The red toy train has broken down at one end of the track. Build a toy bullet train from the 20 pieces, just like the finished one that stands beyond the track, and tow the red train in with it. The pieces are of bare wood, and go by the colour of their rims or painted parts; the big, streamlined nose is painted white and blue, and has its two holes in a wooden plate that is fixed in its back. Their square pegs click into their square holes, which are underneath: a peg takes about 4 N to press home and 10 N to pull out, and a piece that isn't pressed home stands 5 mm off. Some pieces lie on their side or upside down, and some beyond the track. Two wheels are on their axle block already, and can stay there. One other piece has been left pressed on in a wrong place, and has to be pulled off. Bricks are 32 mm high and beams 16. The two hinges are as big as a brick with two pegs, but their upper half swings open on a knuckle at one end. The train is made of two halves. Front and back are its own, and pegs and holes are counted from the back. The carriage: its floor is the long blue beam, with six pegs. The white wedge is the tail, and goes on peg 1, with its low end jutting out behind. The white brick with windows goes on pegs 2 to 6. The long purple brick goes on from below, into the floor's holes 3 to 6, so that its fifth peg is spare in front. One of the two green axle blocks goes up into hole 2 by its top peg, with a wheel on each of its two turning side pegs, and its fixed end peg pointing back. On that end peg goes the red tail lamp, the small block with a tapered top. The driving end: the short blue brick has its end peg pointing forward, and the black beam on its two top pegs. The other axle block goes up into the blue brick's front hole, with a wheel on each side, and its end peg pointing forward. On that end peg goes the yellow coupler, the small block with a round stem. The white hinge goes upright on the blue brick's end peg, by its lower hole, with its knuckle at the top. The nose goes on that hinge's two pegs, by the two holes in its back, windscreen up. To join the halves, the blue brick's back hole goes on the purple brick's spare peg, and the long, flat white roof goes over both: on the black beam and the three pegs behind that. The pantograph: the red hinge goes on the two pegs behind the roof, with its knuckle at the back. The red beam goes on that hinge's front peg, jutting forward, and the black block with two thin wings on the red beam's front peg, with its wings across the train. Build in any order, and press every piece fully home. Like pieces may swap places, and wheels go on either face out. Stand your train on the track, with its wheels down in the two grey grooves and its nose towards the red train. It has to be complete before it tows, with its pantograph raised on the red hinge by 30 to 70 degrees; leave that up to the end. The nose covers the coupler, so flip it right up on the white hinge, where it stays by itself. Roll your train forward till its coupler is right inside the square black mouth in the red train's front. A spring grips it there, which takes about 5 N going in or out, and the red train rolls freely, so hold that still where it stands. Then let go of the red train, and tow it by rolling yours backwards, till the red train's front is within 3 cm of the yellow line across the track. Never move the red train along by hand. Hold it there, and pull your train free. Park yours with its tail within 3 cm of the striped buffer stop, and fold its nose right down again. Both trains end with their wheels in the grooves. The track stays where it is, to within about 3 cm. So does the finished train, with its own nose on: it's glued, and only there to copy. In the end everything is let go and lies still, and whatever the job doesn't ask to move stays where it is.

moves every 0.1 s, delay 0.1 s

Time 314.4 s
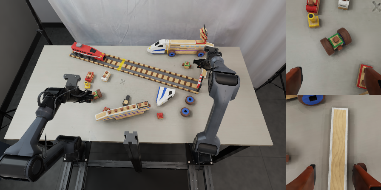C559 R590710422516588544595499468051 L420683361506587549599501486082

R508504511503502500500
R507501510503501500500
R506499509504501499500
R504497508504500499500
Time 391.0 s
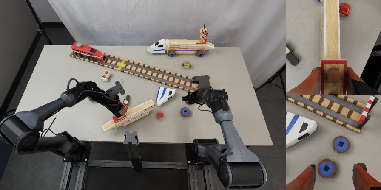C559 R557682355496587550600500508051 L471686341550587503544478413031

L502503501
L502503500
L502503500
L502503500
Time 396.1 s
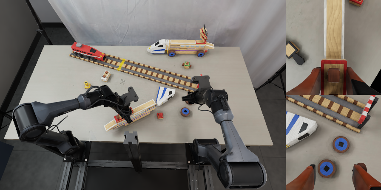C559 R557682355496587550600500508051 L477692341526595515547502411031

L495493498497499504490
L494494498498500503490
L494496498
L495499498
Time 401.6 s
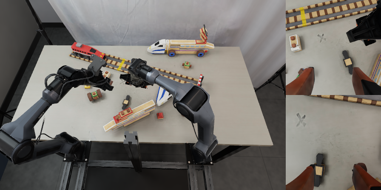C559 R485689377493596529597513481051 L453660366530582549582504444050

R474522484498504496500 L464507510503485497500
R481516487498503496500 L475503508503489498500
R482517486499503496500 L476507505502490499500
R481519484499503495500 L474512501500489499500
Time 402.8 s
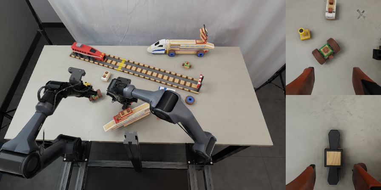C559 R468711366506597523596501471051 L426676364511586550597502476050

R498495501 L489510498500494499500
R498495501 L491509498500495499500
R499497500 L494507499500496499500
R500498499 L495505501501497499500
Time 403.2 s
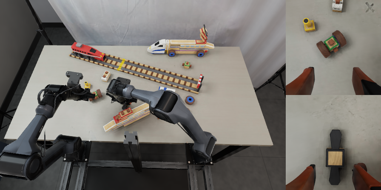C559 R468711366506597524596501471051 L423681361508587548598502481050

L496503502501497499500
L496503502501497499500
L496503501501497499500
L496503501501497499500
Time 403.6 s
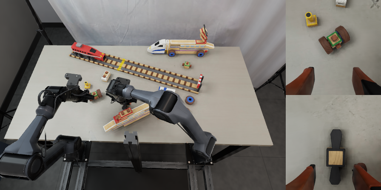C559 R468711366506597524596501471051 L421683360506588546599502484050

L498501503502498499500
L499499504503498499500
L500498505503499499500
L501497505503499499500
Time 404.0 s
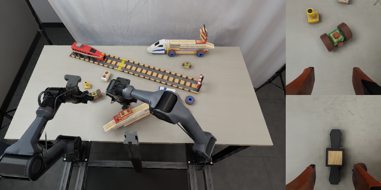C559 R468711366507597524596501471051 L420684359505589546599502485050

L501497505
L501497505
L500498504
L500499503
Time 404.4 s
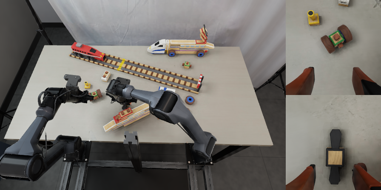C559 R468711366506597524596501471051 L420684360505588547599502485050

hold
hold
hold
hold
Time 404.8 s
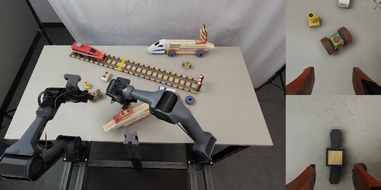C559 R468711366506597524596501471051 L420684361506587548599502486050

R501508502
R502515504
R502519505
R502521506
R502520507
R502517507
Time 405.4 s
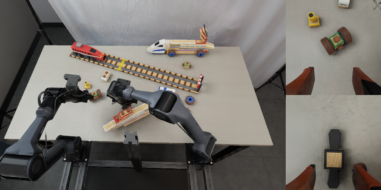C559 R468714366507597524596500472051 L420684361506587548599501486050

R502515507
R502515506
R502515506
R502515506
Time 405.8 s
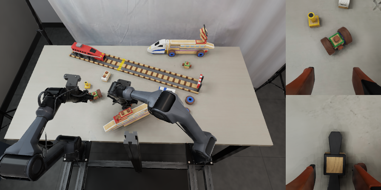C559 R468717367507597524596500472051 L420684361506587548599501486050

R502512505
R503510505
R502509504500501500495
R502508504500501500495
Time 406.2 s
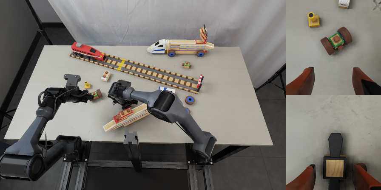C559 R468719368507597524596500472050 L420684361506587548599501486050

R502508503500501500469
R502507503500500500471
R502506503500500500485
R502505502500500500488
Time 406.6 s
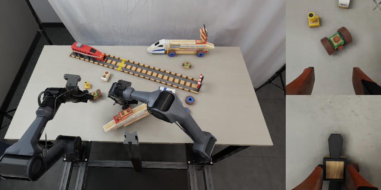C559 R469719368507597524596500471030 L420684361506587548599501486050

R502505502500500500488
R501505502500500500488
R501505502
R501505502
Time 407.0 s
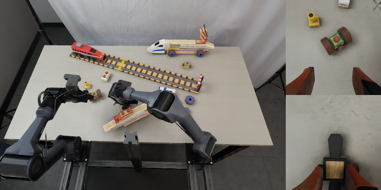C559 R469719368507597525596501471030 L420684361506587548599501486050

R501504502
R501504502
R501504502
R501504502
R501504502
R501504502
R501504502
R501504502
R501504502
R501504502
R501504502
R501493502
R501481502
R494463502502497504490
R486444500505494509490
R477428497508490513490
R473420494510489516490
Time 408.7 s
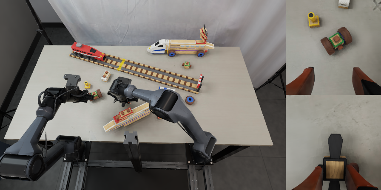C559 R468711370502596528596506474030 L420684361506587548599501486050

R471419491511487517490
R471420488511486517490
R472419486512484517490
R474418483512484517490
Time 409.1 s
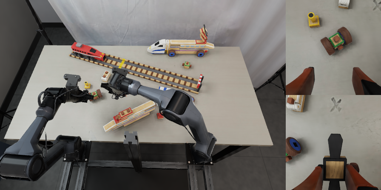C559 R461689370483591538596523487030 L420684361506587548599501486050

R481420477513482516490
R487423471513481515490
R499440464512480510490
R509458459511479505490
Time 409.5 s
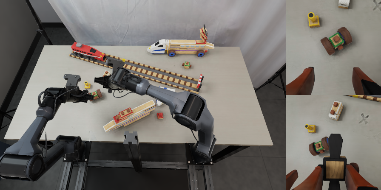C559 R456667366463581545592538509030 L420684361506587548599501486050

R510474465508483502490
R514491468505485499490
R518502468503487497490
R523509466503486495490
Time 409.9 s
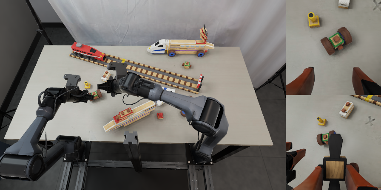C559 R461662357455578544589536527030 L420684361506587548599501486050

R515503473502490497490
R514506476502491497490
R516511476501491497490
R520517475501490495490
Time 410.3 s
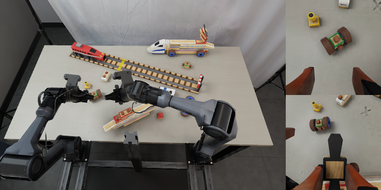C559 R468668349457580541589529536030 L420684361506587548599501486050

R513509480501492497490
R511508482501493497490
R510507483500493498490
R511508483500493498490
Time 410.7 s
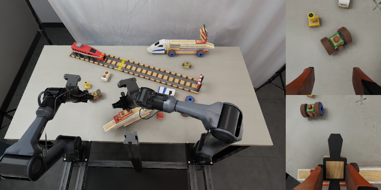C559 R474675345460583538588523541030 L420684361506587548599501486050

R507504486500494499490
R504502488500495500490
R502501489500496501490
R501501490500497501490
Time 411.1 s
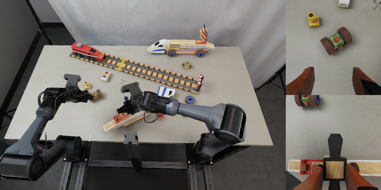C559 R478680342462585536587520545030 L420684361506587548599501486050

R500500490500497501490
R499497492500497501490
R498497493501498502490
R497498494501498502490
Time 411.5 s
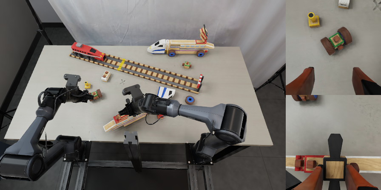C559 R480683341463586535587519546030 L420684361506587548599501486050

R496499494501498502490
R496498494500498502490
R496496494
R496495495
